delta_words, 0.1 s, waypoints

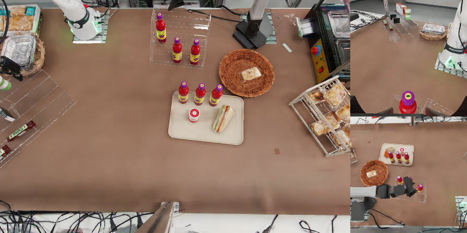R -42 744 812, -85 40 -35, -39 -2 92, 53. Camera 1049, -1 94 33, 100 1 0

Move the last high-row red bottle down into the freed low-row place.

R right 4 down 25 near 2 tipright 5 close 1
